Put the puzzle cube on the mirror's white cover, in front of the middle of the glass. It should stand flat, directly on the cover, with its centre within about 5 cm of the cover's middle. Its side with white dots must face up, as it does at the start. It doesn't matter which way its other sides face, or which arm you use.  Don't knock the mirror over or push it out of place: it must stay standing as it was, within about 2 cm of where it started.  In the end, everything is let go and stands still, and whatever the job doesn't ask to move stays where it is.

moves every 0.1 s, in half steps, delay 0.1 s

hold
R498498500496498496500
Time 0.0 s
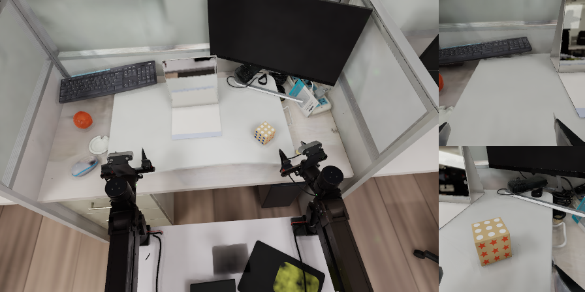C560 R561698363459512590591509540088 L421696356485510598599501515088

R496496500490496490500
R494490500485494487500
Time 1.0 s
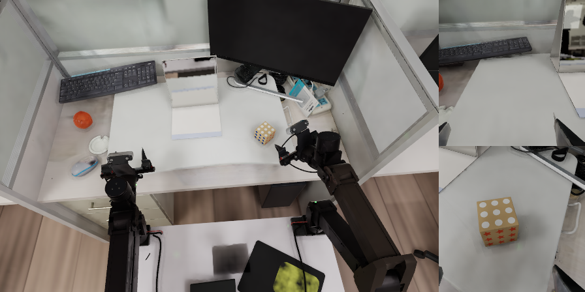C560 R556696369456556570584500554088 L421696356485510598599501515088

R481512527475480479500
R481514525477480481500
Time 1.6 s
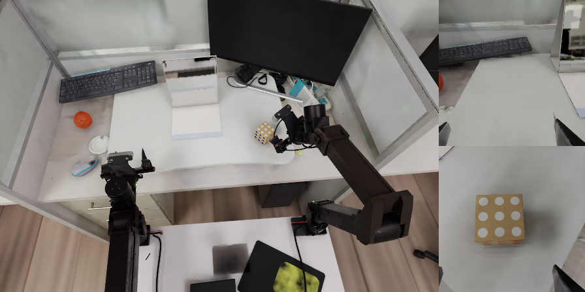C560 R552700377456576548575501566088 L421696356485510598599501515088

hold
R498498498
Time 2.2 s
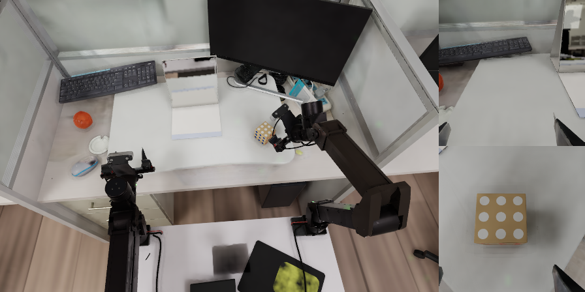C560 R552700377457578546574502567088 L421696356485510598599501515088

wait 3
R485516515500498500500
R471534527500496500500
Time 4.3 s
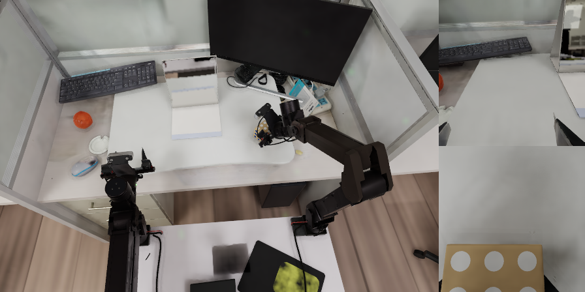C560 R540708389455577545572501570056 L421696356485510598599501515088

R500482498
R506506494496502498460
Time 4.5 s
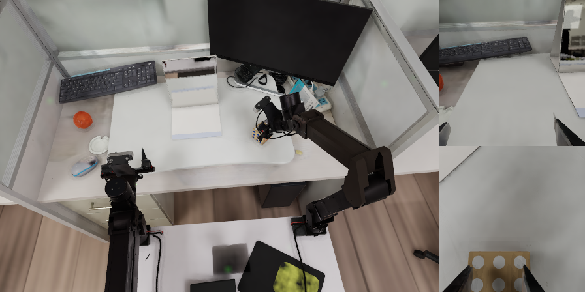C560 R539705389455577545572501570021 L421696356485510598599501515088

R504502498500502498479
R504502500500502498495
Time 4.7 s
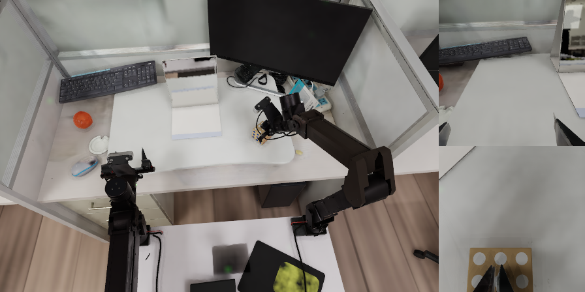C560 R539705389455577545572501570000 L421696356485510598599501515088

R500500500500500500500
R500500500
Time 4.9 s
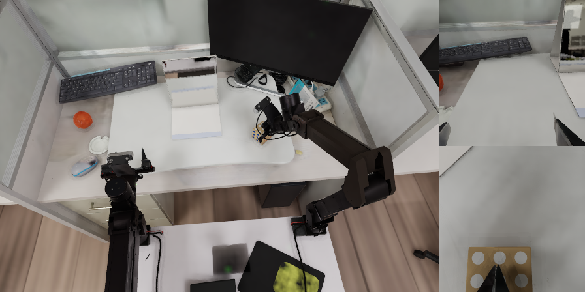C560 R539705389456577545572501569000 L421696356485510598599501515088

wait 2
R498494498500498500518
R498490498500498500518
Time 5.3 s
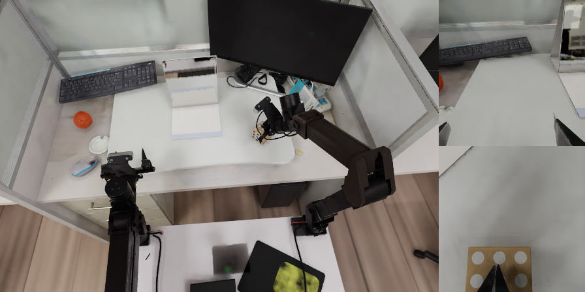C560 R539705389456578545572501569005 L421696356485510598599501515088

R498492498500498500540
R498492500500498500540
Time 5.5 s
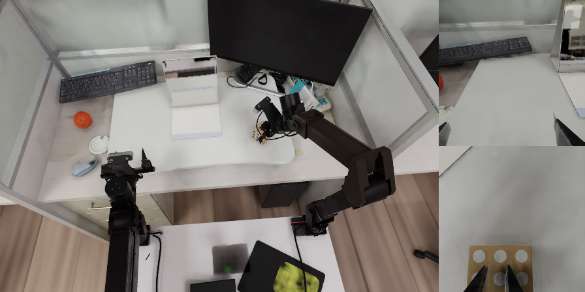C560 R539705388456578544572502569029 L421696356485510598599501515088

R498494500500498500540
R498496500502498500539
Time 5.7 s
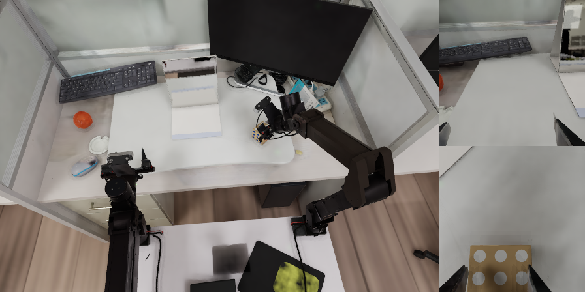C560 R539704388456578544572502569061 L421696356485510598599501515088

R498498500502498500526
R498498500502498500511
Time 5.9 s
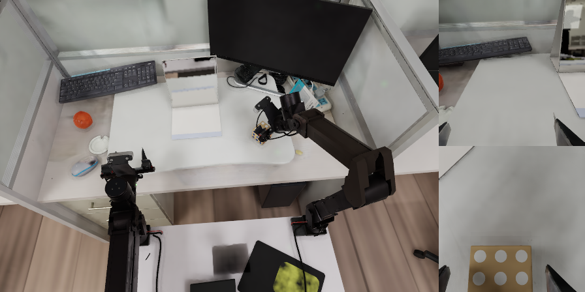C560 R539704388456578544572501570085 L421696356485510598599501515088

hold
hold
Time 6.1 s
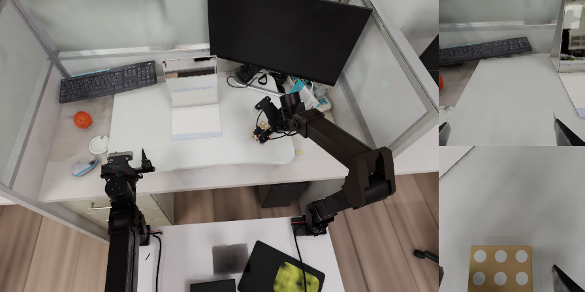C560 R539704388455578544572501570087 L421696356485510598599501515088

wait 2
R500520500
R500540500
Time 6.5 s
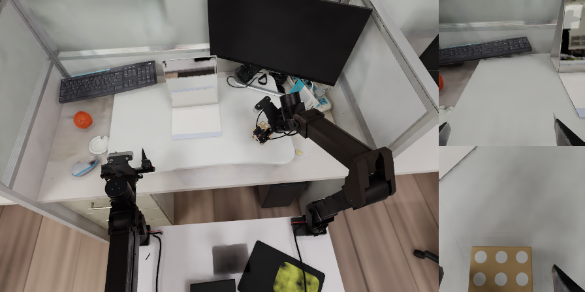C560 R539705388455577545571501570087 L421696356485510598599501515088

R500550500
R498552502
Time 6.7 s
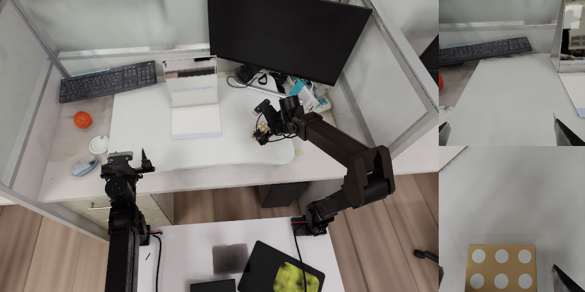C560 R539710388455578544571501570087 L421696356485510598599501515088

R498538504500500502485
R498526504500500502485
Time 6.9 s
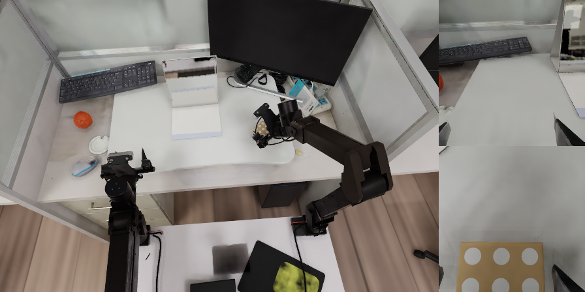C560 R539714388455578544571501570081 L421696356485510598599501515088

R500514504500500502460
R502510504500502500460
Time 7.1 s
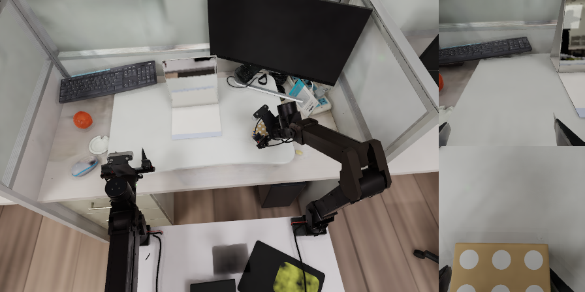C560 R539715388454577544571502570060 L421696356485510598599501515088

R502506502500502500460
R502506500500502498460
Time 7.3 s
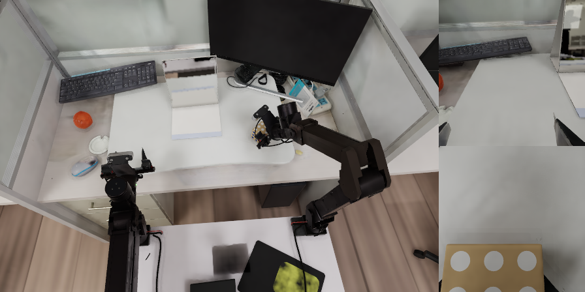C560 R539715388454577545571501570056 L421696356485510598599501515088

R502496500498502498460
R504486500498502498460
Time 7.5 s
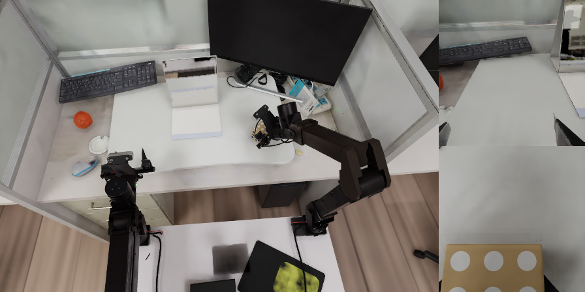C560 R539715388454577545571501571056 L421696356485510598599501515088

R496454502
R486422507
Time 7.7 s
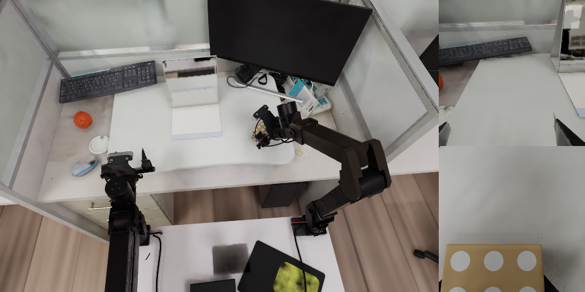C560 R539713388455578543571502571056 L421696356485510598599501515088

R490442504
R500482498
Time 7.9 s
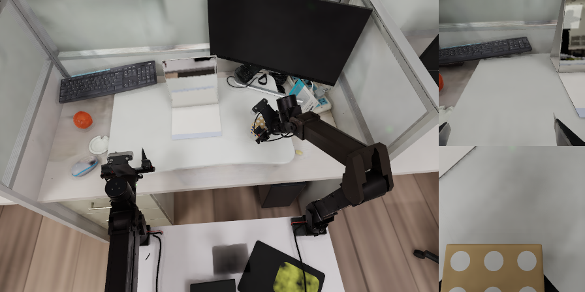C560 R536705389454576545570501571056 L421696356485510598599501515088

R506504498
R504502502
